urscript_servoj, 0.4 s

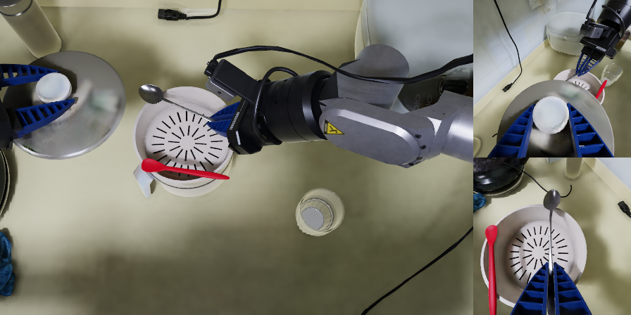R joints 91 -163 -95 -98 77 -32 78, 446 21 211, 22 64 -74, 91 -40 -7, 7. L joints -17 70 9 -102 -65 -66 -40, 436 234 344, 44 -76 -47, -87 -50 -1, 44. Camera 167 3 874, 31 -2 -95, -1 -100 2
servoj([1.5885, -2.8405, -1.6542, -1.7052, 1.3426, -0.5628, 1.3576]) # right
rq_move(237) # right
servoj([-0.2901, 1.2240, 0.1645, -1.7715, -1.1313, -1.1466, -0.7035]) # left
rq_move(144) # left

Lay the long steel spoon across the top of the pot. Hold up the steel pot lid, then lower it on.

servoj([1.5991, -2.8499, -1.6446, -1.7020, 1.3545, -0.5496, 1.3602]) # right
rq_move(255) # right
rq_move(255) # left
